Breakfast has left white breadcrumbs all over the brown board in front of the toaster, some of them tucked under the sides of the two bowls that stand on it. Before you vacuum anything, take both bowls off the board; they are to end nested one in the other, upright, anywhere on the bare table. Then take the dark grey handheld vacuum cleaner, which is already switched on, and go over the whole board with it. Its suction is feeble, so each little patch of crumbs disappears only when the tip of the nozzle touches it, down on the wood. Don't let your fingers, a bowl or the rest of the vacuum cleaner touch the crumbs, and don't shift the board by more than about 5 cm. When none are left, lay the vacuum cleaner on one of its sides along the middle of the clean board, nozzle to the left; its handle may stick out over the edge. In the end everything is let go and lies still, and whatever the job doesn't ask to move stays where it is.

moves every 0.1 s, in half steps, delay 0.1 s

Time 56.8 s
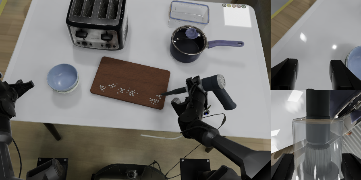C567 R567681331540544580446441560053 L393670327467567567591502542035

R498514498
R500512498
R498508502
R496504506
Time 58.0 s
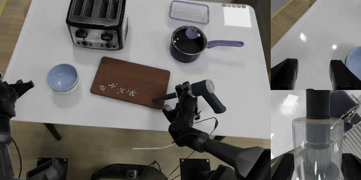C567 R556684329534544583442441555053 L393670327467567567591502542035

R436494535500496500490
R432494537500496502490
R432490537500496502490
R436488535500496502490
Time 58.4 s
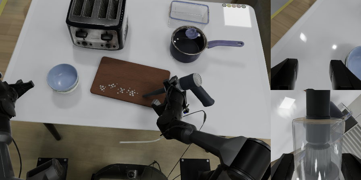C567 R544684336531544584440440553053 L393670327467567567591502542035

R441486531
R447486529502498502490
R453486522502498502490
R453484516502496504490
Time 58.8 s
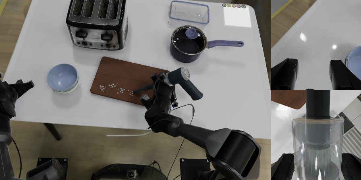C567 R535684341529544585438440552053 L393670327467567567591502542035

R453482514
R453480514502496504490
R451478514502496504490
R451478514502494504490
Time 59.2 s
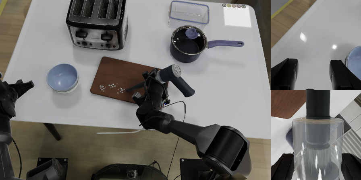C567 R527683343526544586437440550053 L393670327467567567591502542035

R453476518502496506490
R455474524502496506490
R455472528502498506490
R455470530502496506490
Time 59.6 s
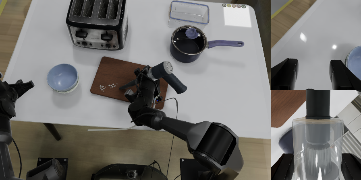C567 R519683347525544586437440549053 L393670327467567567591502542035

R455468530504496506490
R455464530504496508490
R449464517504494508490
R442462503504492508490
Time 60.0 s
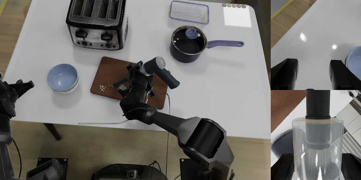C567 R513683352524544586436440549053 L393670327467567567591502542035

R438462493504490508490
R435460491504490510490
R435458491504488510490
R436456493504488510490
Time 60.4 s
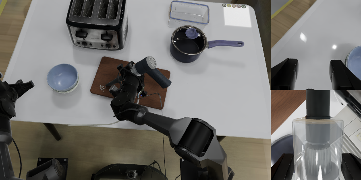C567 R503683350521544587435440546053 L393670327467567567591502542035

R452456494504490510490
R466456498504492510490
R480432499504494510490
R486408499505494512490
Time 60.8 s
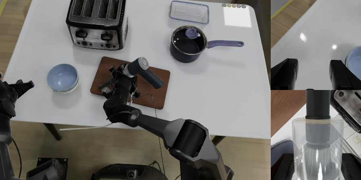C567 R498683349519545587434440545053 L393670327467567567591502542035

R494396498502496506490
R500390500500498500490
R500406500
R496424500504494506490
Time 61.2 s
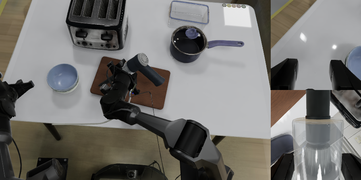C567 R498675349523546585432445549053 L393670327467567567591502542035

R494442500506492510490
R490446500507492512490
R488444503507492512490
R488444503509492512490
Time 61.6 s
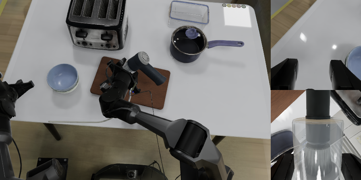C567 R499674349524547585432446549053 L393670327467567567591502542035

R490450502509492512490
R490466502506492508490
R490484502504494504490
R492498502
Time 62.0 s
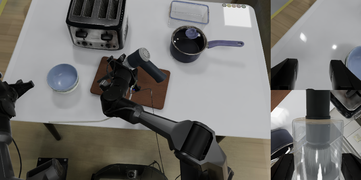C567 R498667349520545587434441546053 L393670327467567567591502542035

R494502502
R496502500
hold
hold
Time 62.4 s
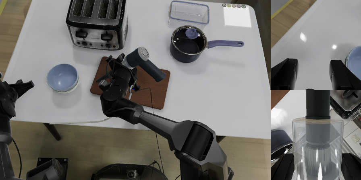C567 R497667349519545587433441545053 L393670327467567567591502542035

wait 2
R504522504
R508536506
R510544508
R510544508
R512538507
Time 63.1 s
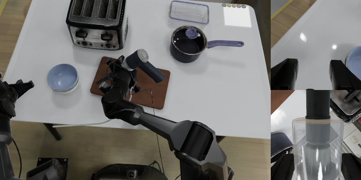C567 R497672350517544588433440543053 L393670327467567567591502542035

R514534507
R514530505498506498490
R514528505498506498490
R516528505498506496490
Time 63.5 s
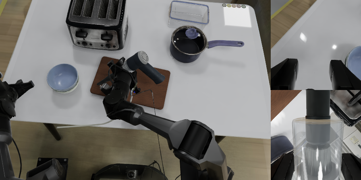C567 R497675350517544588433440543053 L393670327467567567591502542035

R516528505498506496490
R516524505498504496490
R516518503
R516514503
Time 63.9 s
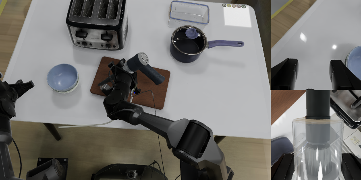C567 R498678351517545588432440543053 L393670327467567567591502542035

R516510503498506498490
R516508501500506498490
R516508501500506498490
R514508501498506498490
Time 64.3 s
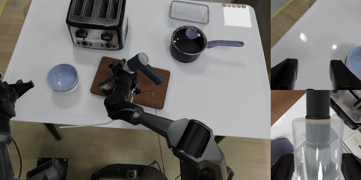C567 R498678351517545588433440544053 L393670327467567567591502542035

R510504502
R508502500
R504500498
hold
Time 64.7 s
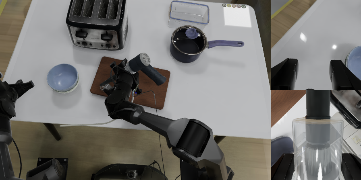C567 R500679351519545587433441545053 L393670327467567567591502542035

hold
hold
hold
hold
